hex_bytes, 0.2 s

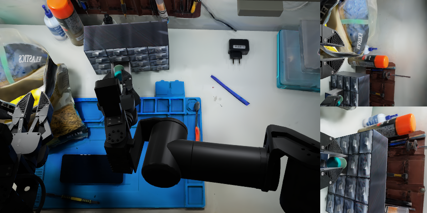R -127 762 326, -15 49 86, 99 0 17, 27. L -287 660 230, -7 38 92, 100 0 7, 24. Camera 867, -3 95 30, 100 3 0

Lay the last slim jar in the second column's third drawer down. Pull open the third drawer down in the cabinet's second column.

80281286C7E586A7FDD958067FF7FF800800800C66
